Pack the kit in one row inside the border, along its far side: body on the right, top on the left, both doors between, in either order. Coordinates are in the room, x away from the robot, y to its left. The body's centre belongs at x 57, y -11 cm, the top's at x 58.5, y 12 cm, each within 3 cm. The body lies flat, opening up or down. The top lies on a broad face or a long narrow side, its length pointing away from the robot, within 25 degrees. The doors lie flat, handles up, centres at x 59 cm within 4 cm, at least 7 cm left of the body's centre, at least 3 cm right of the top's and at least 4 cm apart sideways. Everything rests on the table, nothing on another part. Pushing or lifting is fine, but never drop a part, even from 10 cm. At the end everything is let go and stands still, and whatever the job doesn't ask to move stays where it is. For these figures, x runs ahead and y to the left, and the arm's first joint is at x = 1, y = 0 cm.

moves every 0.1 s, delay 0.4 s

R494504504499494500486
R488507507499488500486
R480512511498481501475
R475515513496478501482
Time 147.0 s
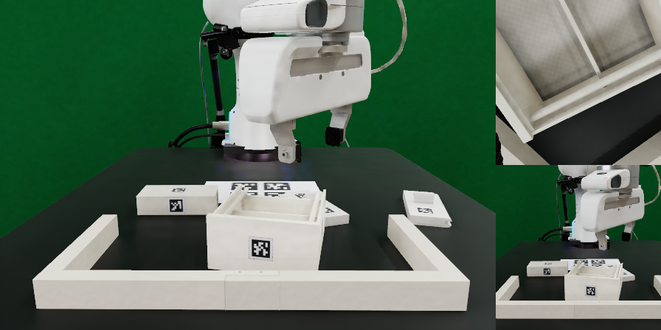C512 R521521362502600505565495576080e509398452

R479512510496482501491
R482512510497483500491
R487511508497484500491
R489510506497484500495
R491510505497486500500
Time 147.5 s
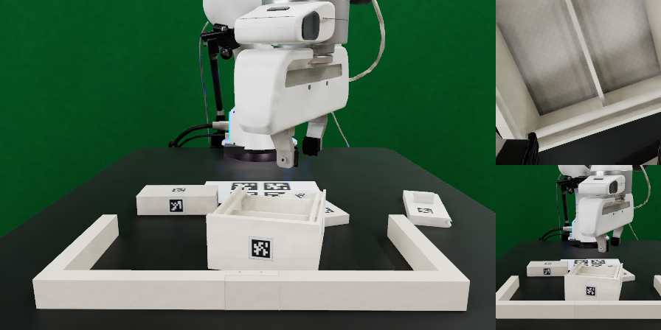C512 R516525365501600504550496586050e507398452

R493510504497488500500
R495510503497489500500
R496510502497489500500
R496510501497490500500
R496509501497490499500
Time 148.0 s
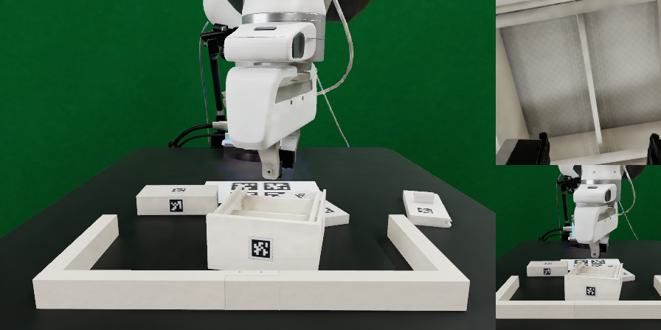C512 R512529368500600503536497593041e505398452

R497506500498493499500
R498504500498495499500
R499501499498496500500
R499500499498497500500
R500500499498497500500
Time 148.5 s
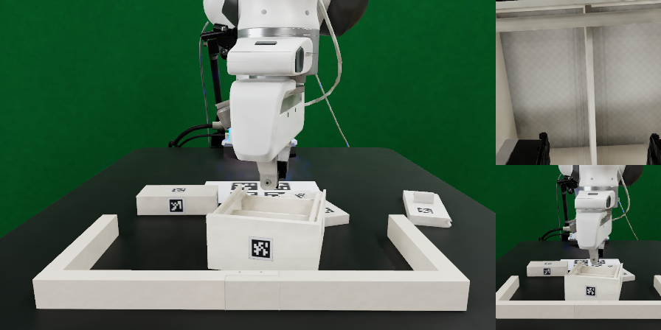C512 R510532369500600501526499596041e504399450

hold
hold
hold
hold
hold
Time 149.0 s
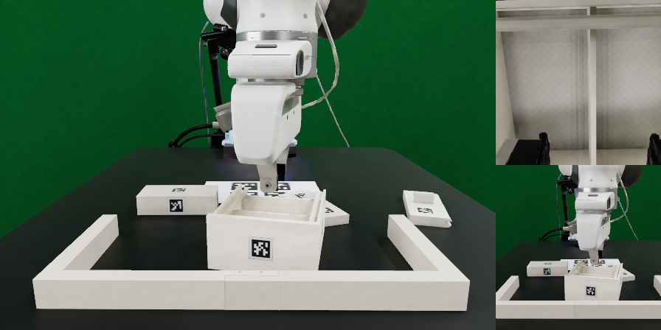C512 R510533368500600500524500597041e504400450

hold
hold
hold
R500507500
R499515500
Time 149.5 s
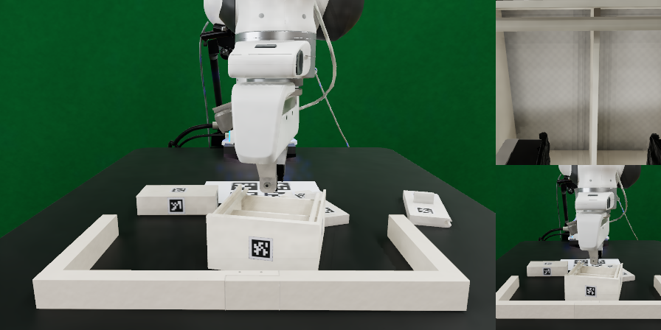C512 R510533368500600499523501597041e503400450

R499524500
R499531500
R498534499
R497533497
R497528495
R498523493500503501500
R498515492500503502492
R499509491500503502492
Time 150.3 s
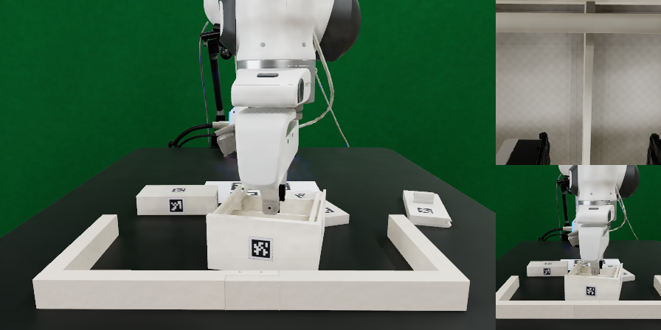C512 R511542370502600499521500598041e502404446

R499504491500502502489
R499502491500502502492
R499502492500502502470
R499502493500502502473
R500502495500502502488
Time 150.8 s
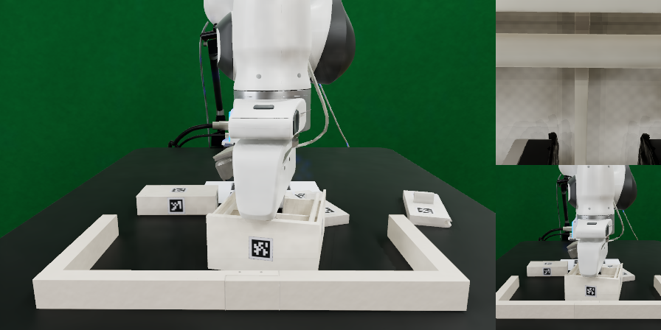C512 R510548370502600500521500598031e502408442

R500503497
R500502499
R500502500
R499497501
R499492501
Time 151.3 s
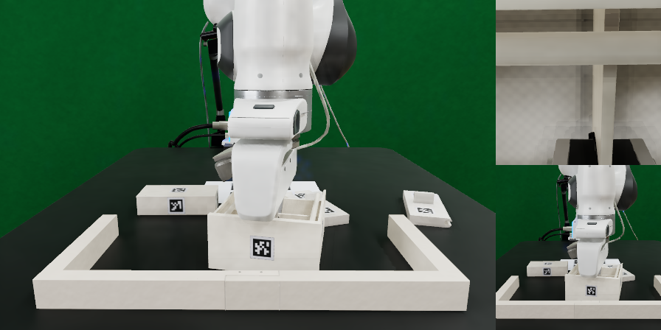C512 R510547369501600499523501597003e502408442

R499483501
R499474501
R500466501
R500461503
R501465504
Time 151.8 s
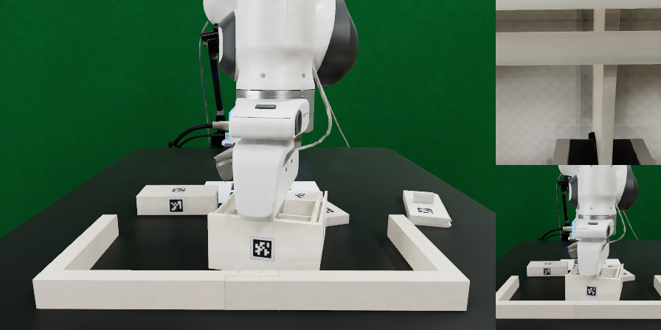C512 R510547368500600499523501597003e503408442

R502472506
R502480508
R502486510
R501488510
R501488510
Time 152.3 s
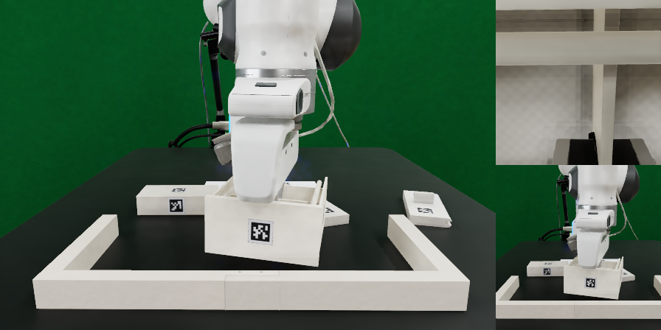C512 R510541366499600499523502597003e503405444

R500490508
R499493505
R499496503
hold
R500502499
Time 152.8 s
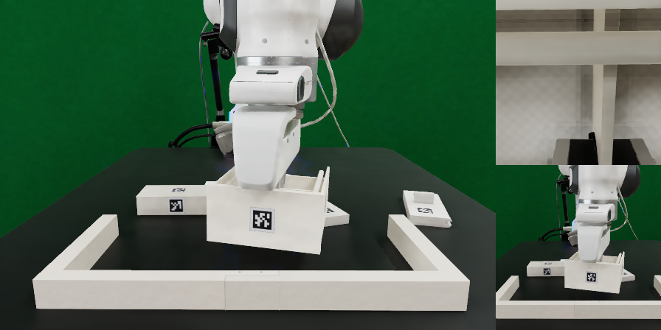C512 R510538368500600499524501597003e503403446

R500503498
R501503497
R501503497
R501503497
R500503497
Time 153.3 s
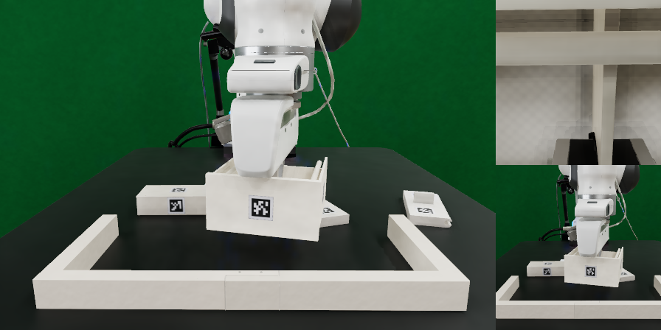C512 R510536369500600499523500597003e503401448

R500503497
R500503497
R492501496500498500498
R484499494500496500498
R470497490500494500498
R458495488500492500498
R459495489500492500498
R457497488500491500498
R458498488501490500498
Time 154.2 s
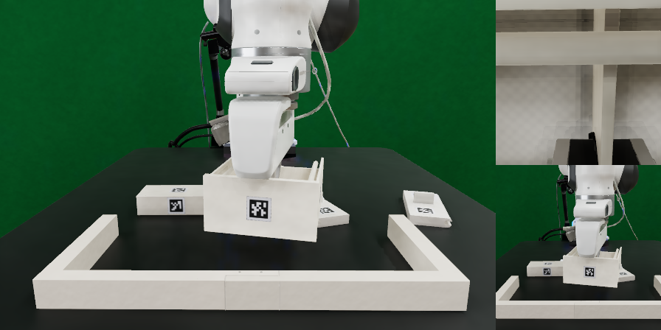C512 R507536369500600499520501598003e501402448

R459499488501489500498
R459507487501491500498
R462513487501492500498
R466517488501494500498
R475516490501495500498
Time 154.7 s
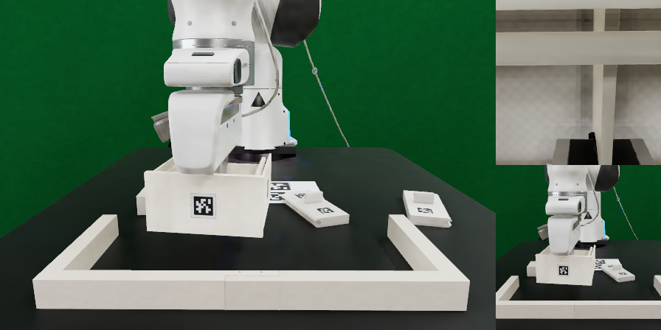C512 R490534366500600499509501600003e495403448

R484518491501497500498
R491518493
R495517494
R496516494
R495514494
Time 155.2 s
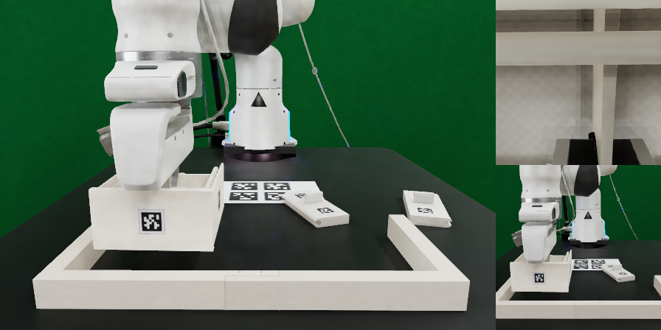C512 R478539363501600500502500600003e489407446

R494510494
R494510495
R494510495498499502498
R494511495498499502498
R494510495498499502498
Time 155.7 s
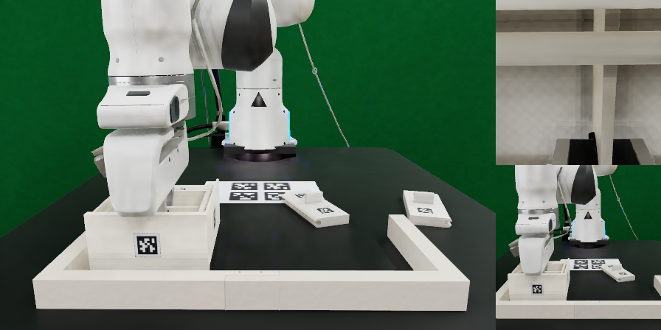C512 R478544363502600501502498600003e488410443

R494507495498499503498
R493505495498499503498
R493503496498499503498
R494502496498499503498
R494502496498498503498
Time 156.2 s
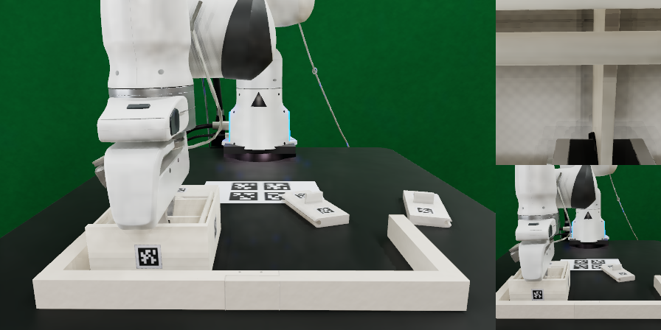C512 R478546363503600502502498600003e487412442

R496502497498499502498
R498502497
R500501498
R500501499
hold
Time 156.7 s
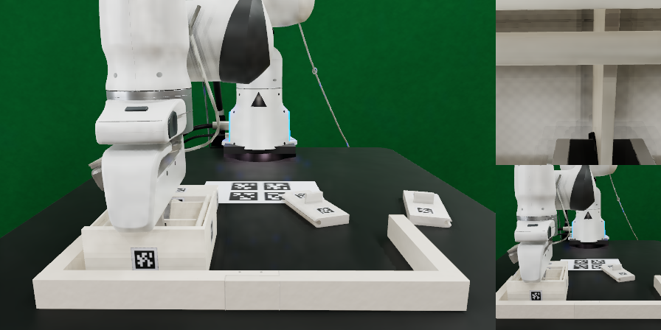C512 R477547362501600500500500600003e487412442

hold
hold
R501500500500500500526
R501500500500500500526
R501500501500500500518
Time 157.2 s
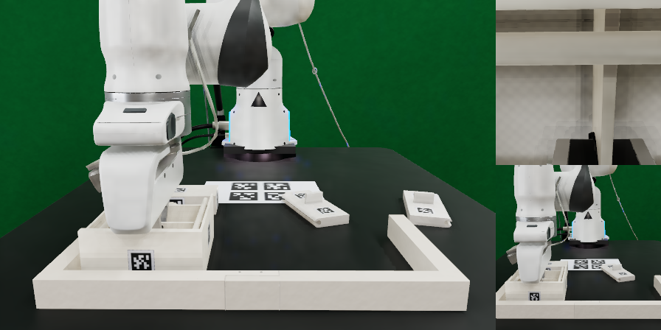C512 R476547361501600499500501600003e486413441

hold
hold
hold
hold
R500491501
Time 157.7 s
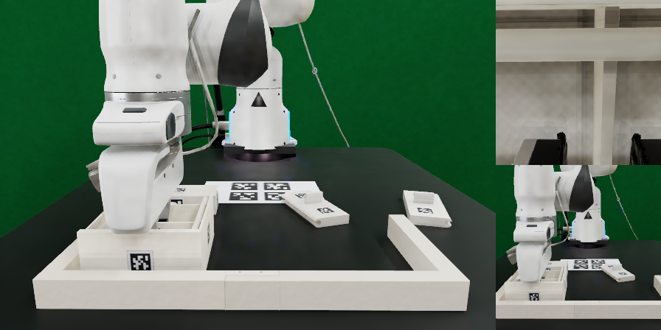C512 R476547361501600499501501600028e487412442

R500482501
R500462502
R500444504
R501442520502500500516
R503447537502500499515
R504460549503501498508
R504477559503501497515
R503489563503500497515
R503497564502499497507
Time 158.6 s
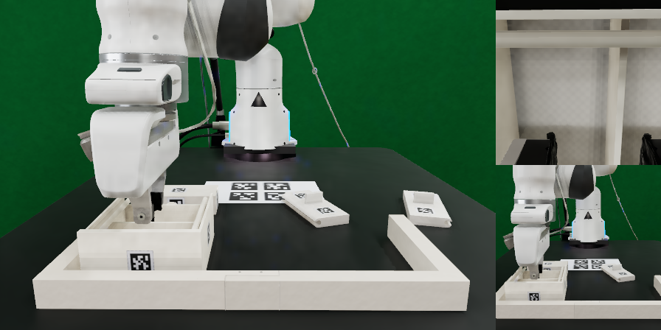C512 R475535360498600497500503600042e488406447

R503501563500499497515
R503501562500499498514
R503500560499499498507
R502496546
R501497541499498499510
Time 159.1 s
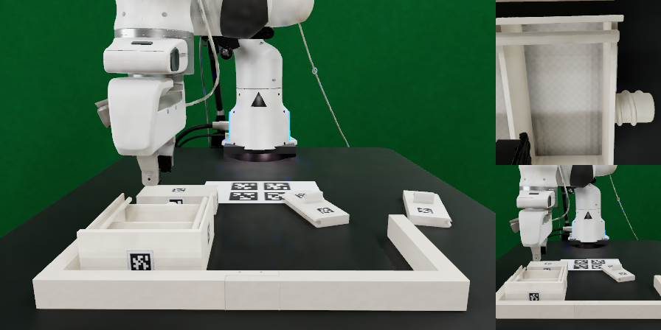C512 R475532377499600500502500600064e490398456

R500499536499498499510
R499501534500498499505
R498501532
R497500528
R497498523
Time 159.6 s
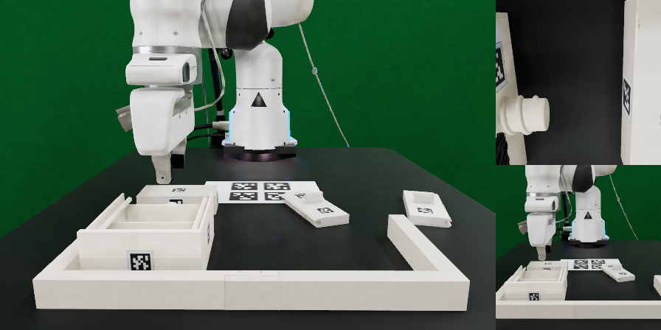C512 R476535392500600500503500600079e490395460

R497498519
R497499516
R497500514
R497502513
R497504512
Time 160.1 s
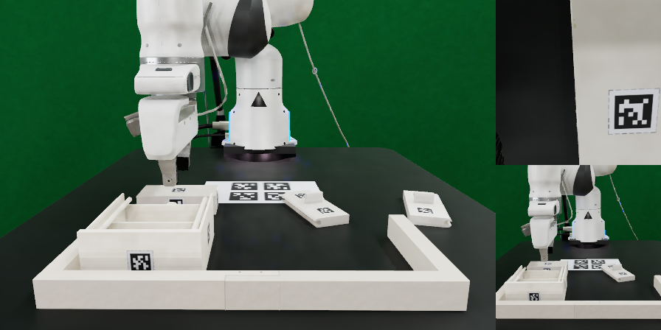C512 R476538399501600500503500600079e490394461

R498503510
R499502508
R500501507
R500500506
R499500505
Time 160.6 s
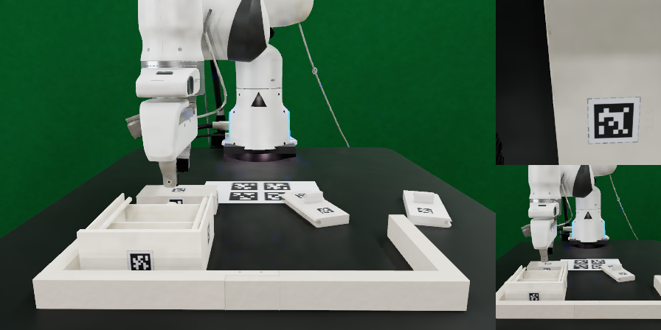C512 R476539401500600500503500600079e490394461

R499499504
R499499502
R499498501
R499498501
R499498501
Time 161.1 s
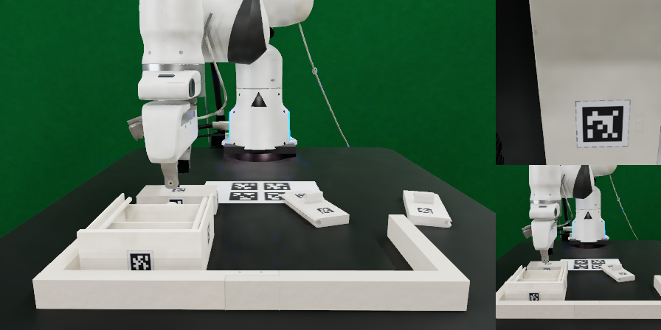C512 R476540403501600500501500600079e490394461

R499498501
R499498501
R499498500
R500498500
hold
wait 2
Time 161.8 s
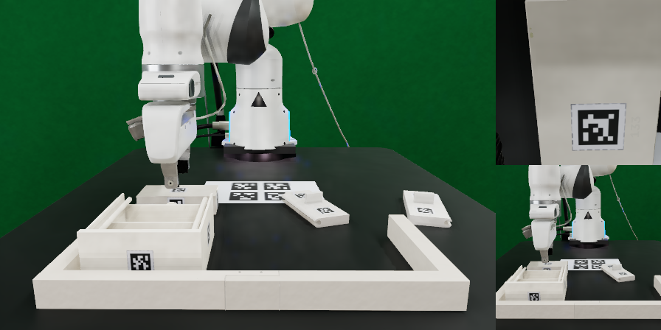C512 R476540403501600500501500600079e489394462

hold
hold
hold
R502508500500499500500
R502516501500497500500
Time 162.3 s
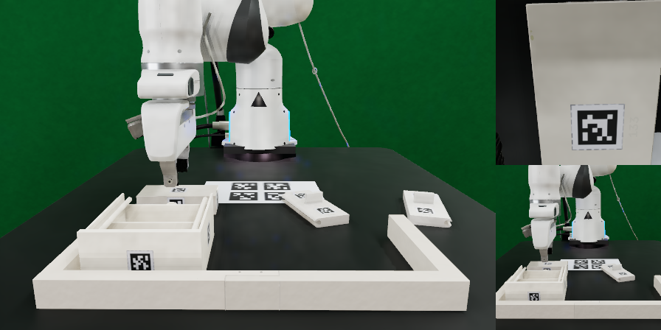C512 R475540403500600500501500600079e489395461

R502524501
R501532500
R500533499
R500532497
R500525494
R499518492
R498513491500502501495
R497511491500502501495
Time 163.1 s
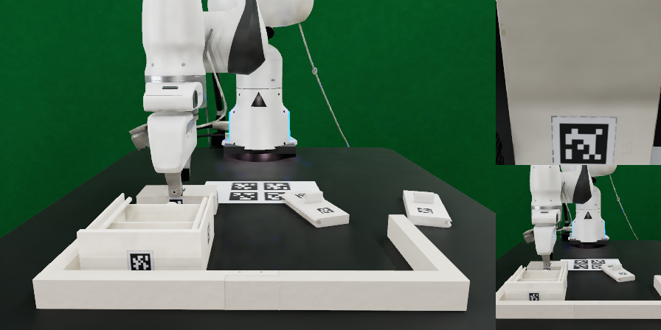C512 R476546405501600500497500600079e488397458

R497510492500502501494
R498510492
R499510493500501501460
R500508495500501500460
R500506499501500500460
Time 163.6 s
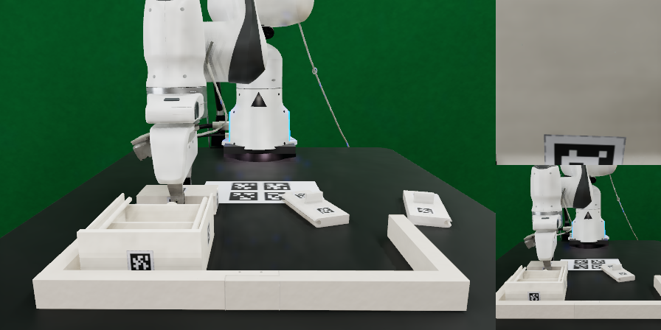C512 R476548405501600499497501600074e487399455

R500506501501500500460
R500506501501500500460
R500500501
R501495501
R501486501
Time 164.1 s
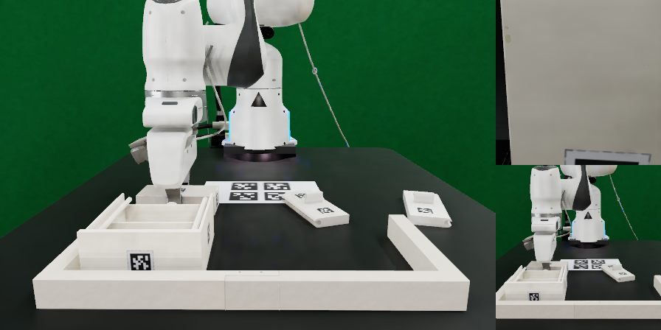C512 R476549403500600499498501600062e487400454

R501477501
R501469501
R500463503
R498466505
R498472507
R500480510
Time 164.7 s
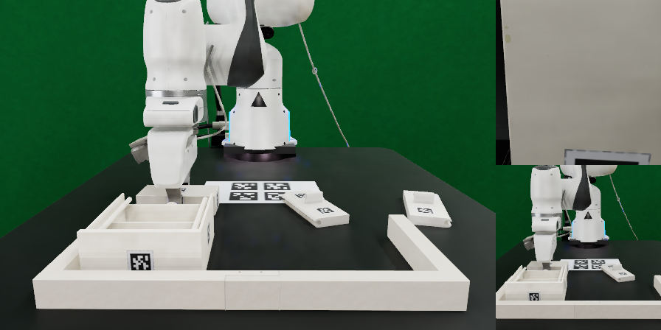C512 R476548402500600499498501600062e488400454

R501485512
R502487512
R502487512
R501486509
R499487506
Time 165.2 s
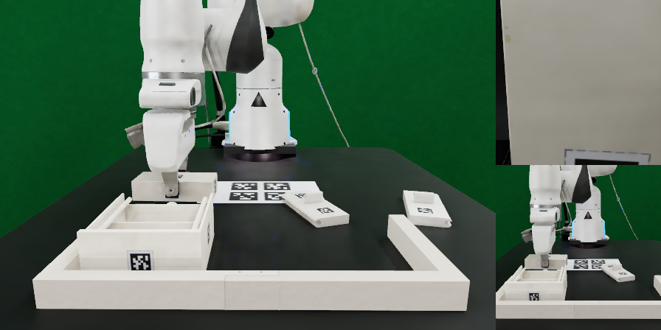C512 R476543400499600498498502600062e489396459

R499490503
R499495500
hold
R500503498
R500504498
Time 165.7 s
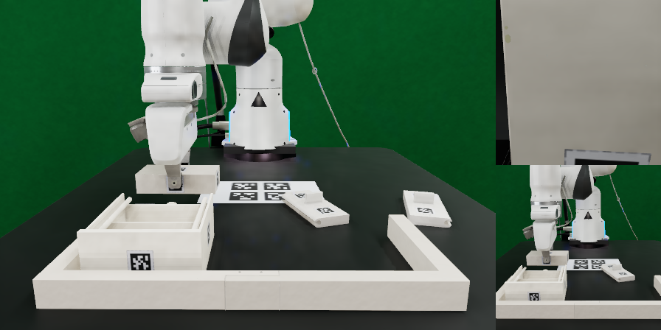C512 R476540404500600500499500600062e489394461

R500504498
R500504498
R500504498
R500504498
R500504498
R500503497
R499502497
R499501496
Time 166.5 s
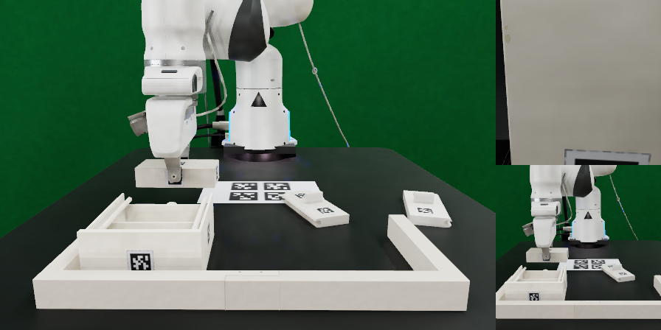C512 R476539404500600500498500600062e490393463

R499500496
R499500497
hold
hold
hold
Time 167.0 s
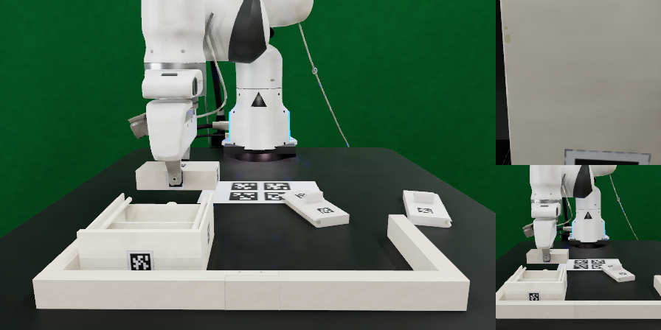C512 R476540404500600500498500600062e490394462

hold
R509498498500495500490
R518496496500489500490
R530494493500481500490
R538491492500476500490
R542489491500473500490
R542487491500472501490
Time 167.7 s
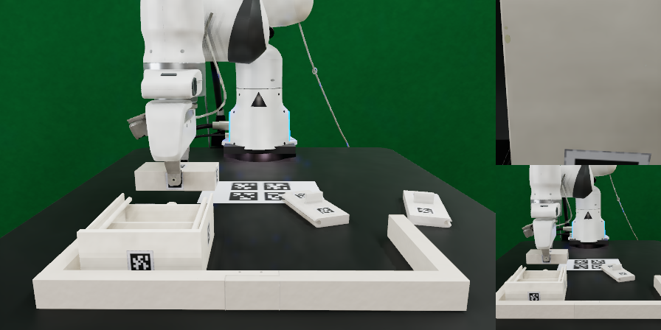C512 R477540403501600500495500600062e490394462

R540486491500471502490
R539485490501471502490
R538485489501471503490
R537485488502470503490
R535486486502470503490
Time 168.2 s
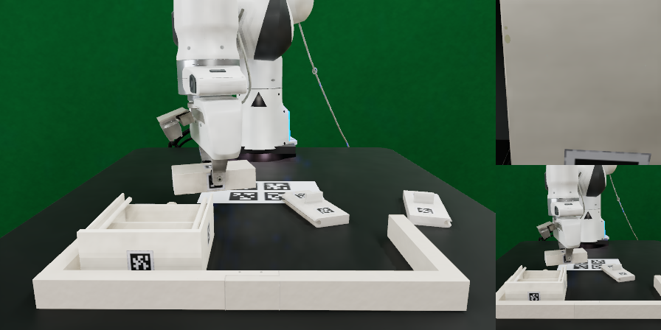C512 R493538398503600498465502594062e493394461

R535487484502470503490
R533488481501471503490
R533490478501471503490
R531494475501471503490
R530497472502471503490
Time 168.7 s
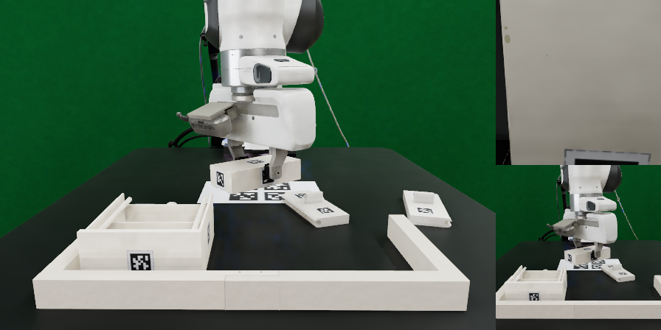C512 R508535392503600499434503576062e497394460

R527501468502471502490
R525503465502471502490
R521505461502471502490
R519507459502471502490
R519507458502470502490
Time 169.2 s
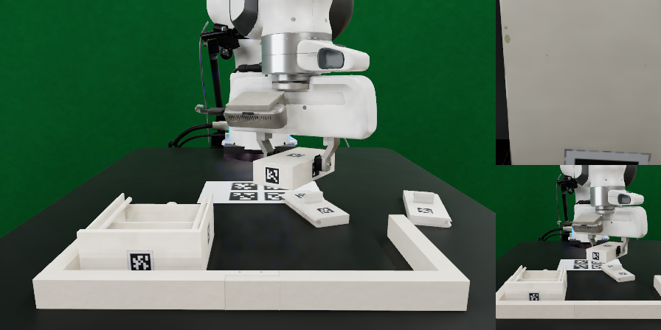C512 R521532383502600498412502548062e499395457

R519508457502470502490
R518517460502478502490
R516523464502486502490
R513527470502491502490
R506529479502495502490
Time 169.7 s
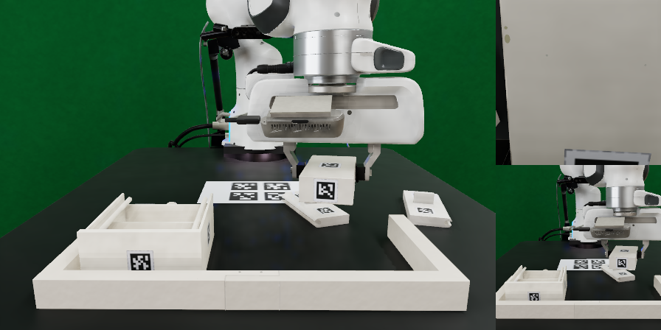C512 R529532370502600499401502514062e498402449

R501528487501496503490
R497524492501498503490
R496519494500498503490
R497514495
R498511495
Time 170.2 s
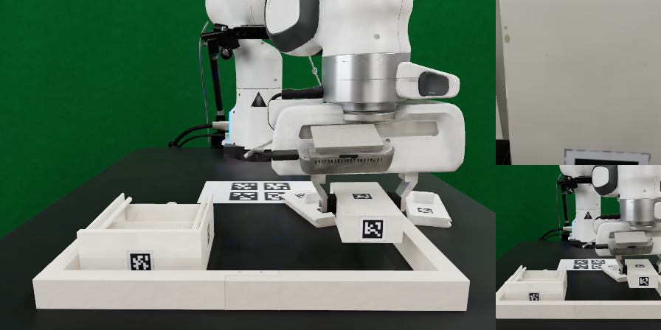C512 R535541360503600500400503502062e497411440

R498510495
R499510496
R498510496
R498508496
R498506496
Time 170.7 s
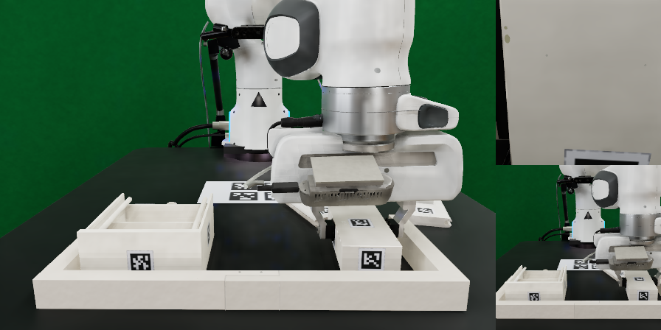C512 R534547360502600502400502501062e497416436

R499503496
R499502497
R499502498
R498502498
R499502498
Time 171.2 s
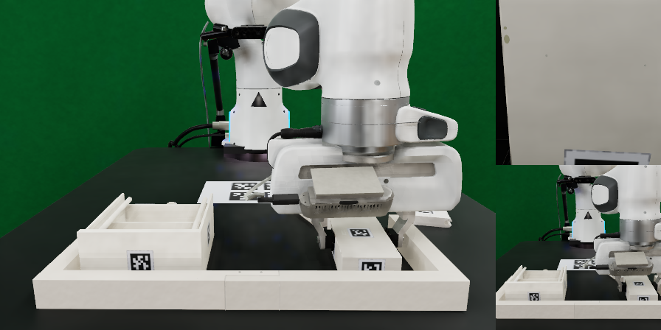C512 R534549360502600502400502500062e497418435

R499502499
hold
hold
hold
hold
